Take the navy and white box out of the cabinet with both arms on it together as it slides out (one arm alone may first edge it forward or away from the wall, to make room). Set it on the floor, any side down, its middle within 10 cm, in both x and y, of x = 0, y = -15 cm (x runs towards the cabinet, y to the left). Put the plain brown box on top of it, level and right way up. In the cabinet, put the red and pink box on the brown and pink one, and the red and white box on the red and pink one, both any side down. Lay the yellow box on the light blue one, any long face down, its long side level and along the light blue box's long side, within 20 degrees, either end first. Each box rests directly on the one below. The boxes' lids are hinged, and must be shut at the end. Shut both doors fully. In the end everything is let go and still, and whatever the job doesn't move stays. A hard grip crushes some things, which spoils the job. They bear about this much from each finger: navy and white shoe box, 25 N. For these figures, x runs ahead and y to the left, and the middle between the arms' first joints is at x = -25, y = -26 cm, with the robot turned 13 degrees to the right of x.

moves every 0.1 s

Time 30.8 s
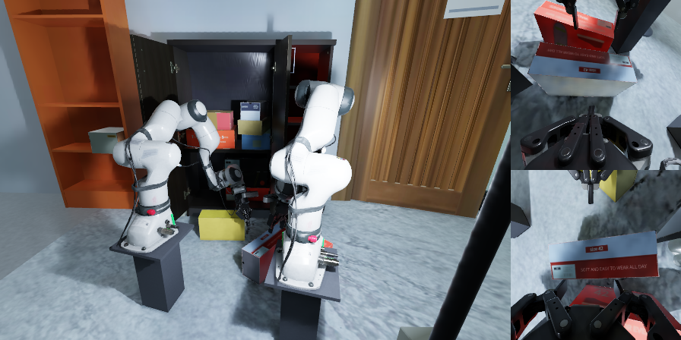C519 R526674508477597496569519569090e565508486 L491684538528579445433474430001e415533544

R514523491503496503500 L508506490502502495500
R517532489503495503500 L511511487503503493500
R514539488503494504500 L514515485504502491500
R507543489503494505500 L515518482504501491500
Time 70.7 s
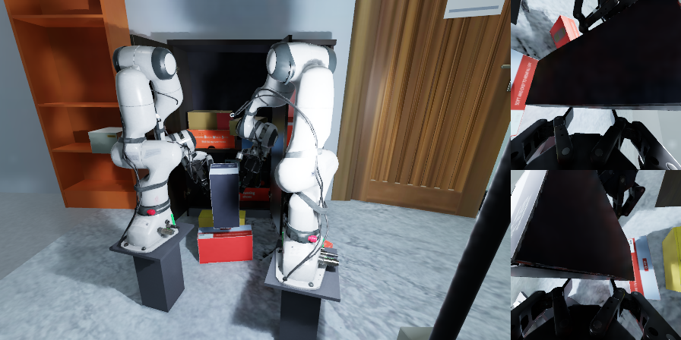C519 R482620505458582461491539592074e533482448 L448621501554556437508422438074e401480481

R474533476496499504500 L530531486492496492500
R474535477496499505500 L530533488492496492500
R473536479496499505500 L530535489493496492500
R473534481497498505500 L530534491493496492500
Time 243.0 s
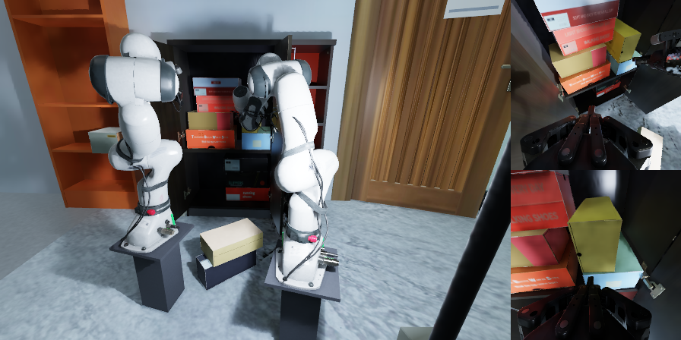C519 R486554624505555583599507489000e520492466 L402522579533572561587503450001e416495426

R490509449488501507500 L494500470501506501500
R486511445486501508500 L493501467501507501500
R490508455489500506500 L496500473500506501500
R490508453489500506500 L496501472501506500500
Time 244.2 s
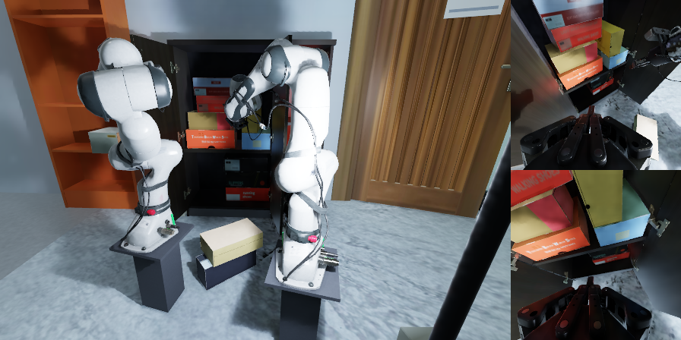C519 R473559591490578562595526482000e531483449 L389522561542568560579504439001e414502416

R508503447491501508500 L490503478501507501500
R512504441490501509500 L486503476502507501500
R518502438491501509500 L482502477502507500500
R523499436492501509500 L480501479502507500500e483504491
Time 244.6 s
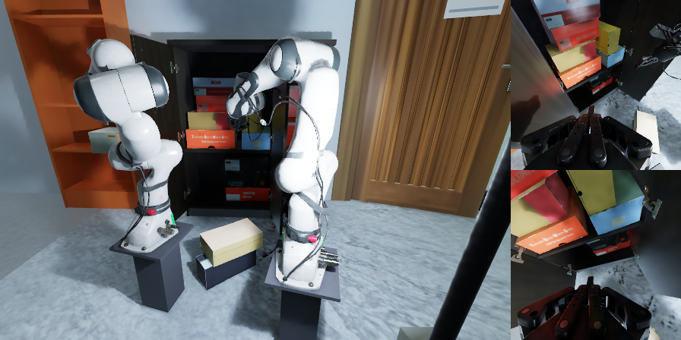C519 R475559580484581556592533479000e538480442 L383524556545567559576505436001e412503414

R526498436492500509500 L480500481502507500500e481502493
R521499450494500506500e534497459 L489498487501506500500
R525499454495500506500e534500459 L489497490501506500500
R530499456497500506500 L486496492500505501500
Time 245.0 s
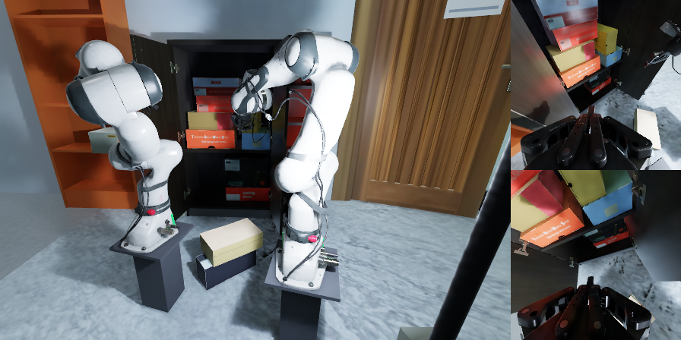C519 R480558568478582552590538477000e547479431 L377525553548564559574506433001e409503413

R535499455497501506500 L480496492500505501500
R529499462498500504500 L484496494500505501500
R531496461499500505500 L482497497499505501500
R534495460499500505500 L481498499499505501500
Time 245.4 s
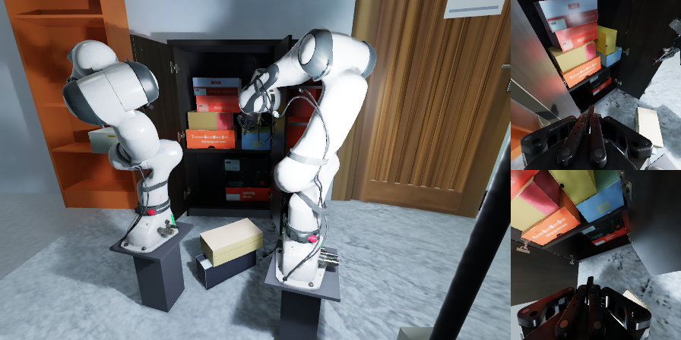C519 R487557560475582552588541477000e555480422 L372525551550563560573507432001e407503413

R540495459499500505500 L478498500499505501500
R533497465499500504500 L483498500498505501500
R534496465499500505500 L482498501498505501500
R536495464500500505500 L480497501499505501500
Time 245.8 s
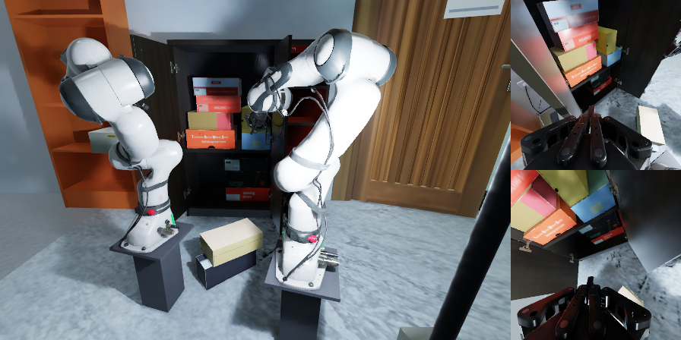C519 R497555552472581552587544477000e563484413 L367525551551562560572508431001e403500415

R540495463500500506500 L477497502499505501500
R532496469500500505500 L482497501499504501500
R534495468500499506500 L482498502499505501500
R535494468501499506500 L481498503499505501500
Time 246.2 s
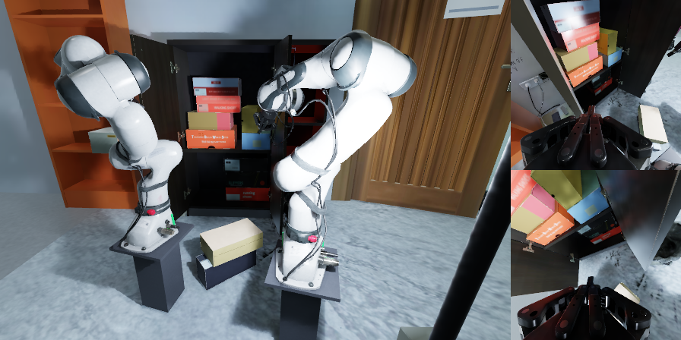C519 R505553547469580552585548477000e570488404 L361525551553560560571508430001e400498417

R541493467501499507500e528534451 L478498504499506501500
R532494472501500506500 L483498503499505501500e478490513
R533492474501500507500 L482498506499506501500e475489515
R534490476501500508500 L482498508500507501500
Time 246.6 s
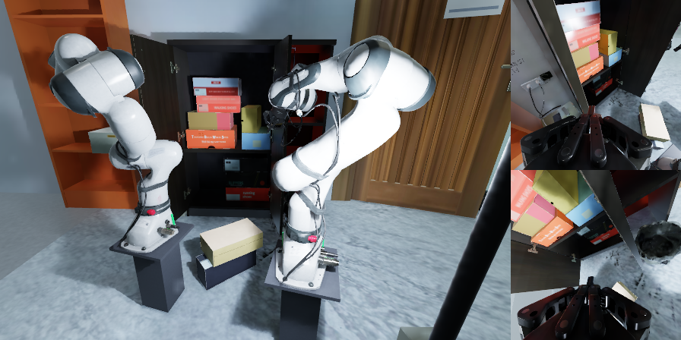C519 R517550542465577553582553478000e576495394 L355526553555559560569509428001e395496420

R540489477501499509500 L479498509501508501500
R530492481501499508500 L484498507500507501500
R531489486502500509500 L485499510500507501500
R531486492502500510500 L486498513500508501500
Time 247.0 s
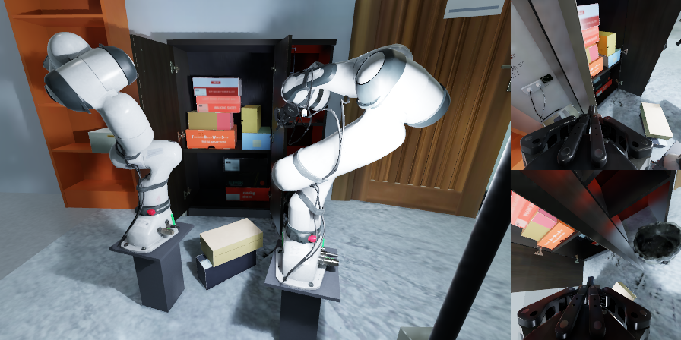C519 R528546539460573555578559479000e580501387 L350527555558557559565511425001e389494424

R535484496502500511500 L485497517501509500500
R536480506502500512500 L488497521502510499500
R535476515503500513500 L491496525503511498500
R530474521503499514500 L495495528504511498500
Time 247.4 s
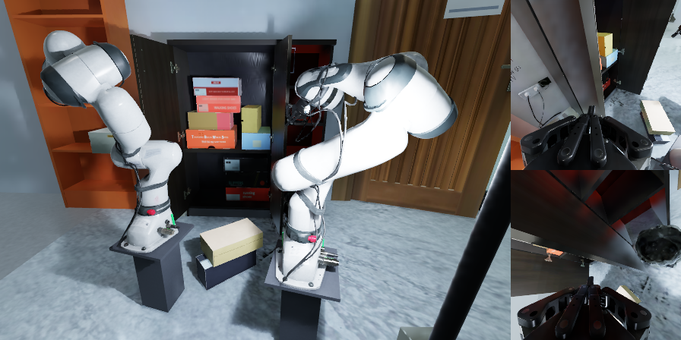C519 R540541542454567558572567480000e585505386 L347528560562555555559513421001e382491430

R522475528502498514500 L499494530504511498500
R517475533502498513500 L501493531504510498500
R514476538502498512500 L503493532504510498500
R509484529501499508500 L503492524503507499500
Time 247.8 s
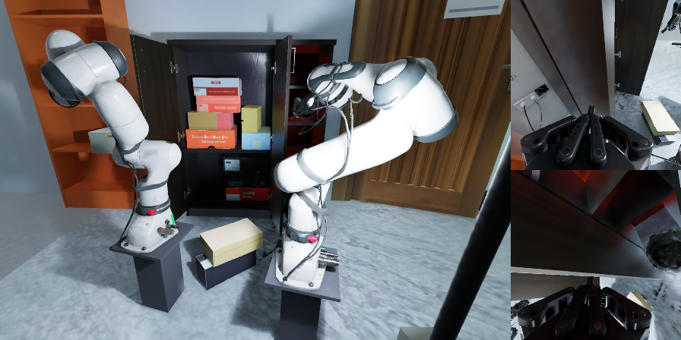C519 R546534551445557560563577485000e592507393 L347529568568552552553515416001e376488438

R507487533500499507500 L505492526503507499500
R505489539500500506500 L508491529503507498500
R506488546500501506500e507486545 L511491534504508498500
R500490553500501505500e504482552 L514493539503507499500e490492536
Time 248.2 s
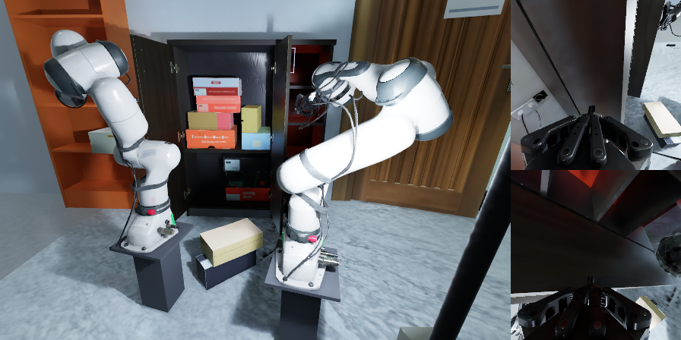C519 R548529560439551561556582487000e597507402 L349529575571549550549517414001e373486446

R494493555499501503500 L518494543502506499500e493492537
R489495556499501502500 L520493545502504500500
R479498540499501498500 L525492531502501500500
R472500523500502495500 L530493516502499500500
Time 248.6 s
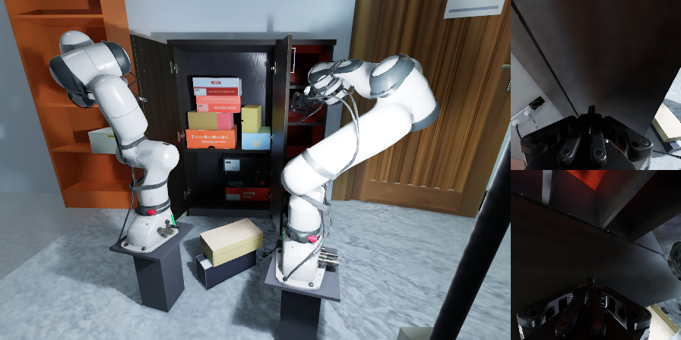C519 R545528573437549561553584488000e598503415 L354529584573548548546517413001e371485453

R465501509500503493500 L537491502503497500500
R461502501500504493500 L544490494503496498500
R454504498500505492500 L551489489504494497500
R450507497499505492500 L559488486504495496500
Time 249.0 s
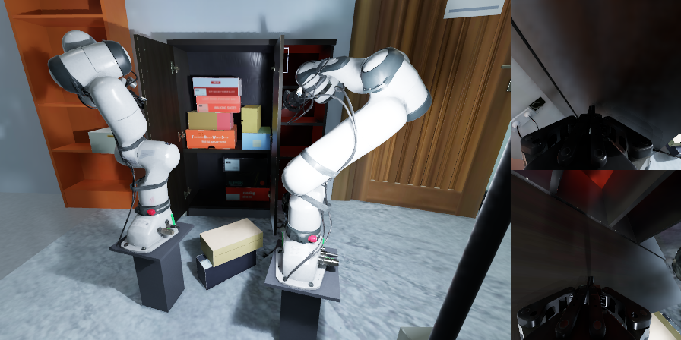C519 R533525575442551563559580490000e593498419 L364530587570550551549519415001e374485447

R462509498499505493500 L550488487504496496500
R463510501498505492500 L552488489504496496500
R464510504499505491500 L552489493504495496500
R466509505499506491500 L549490495503494496500
